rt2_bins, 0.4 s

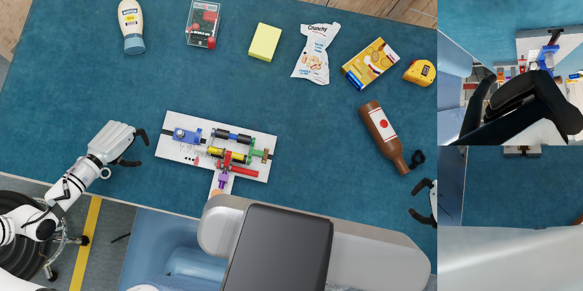R 335 -420 191, 4 57 -82, 100 -6 1, 29, tips -31 80 135, -35 123 134, -30 80 72, -46 83 67, -64 89 60. L 335 229 97, -9 -78 -61, 99 -14 3, 40, tips 35 72 136, 39 128 134, 32 81 71, 49 85 65, 65 90 57. Camera 194 1 1125, 19 4 -98, 20 -98 0

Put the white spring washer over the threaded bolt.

0 128 128 128 128 128 128 175 128 128 128 128 128 128 128 128 128 128 128 128 128 128 128 109 161 125 146 127 119 156 128 128 128 128 128 128 128 128 128 128 128 128 128 128 128
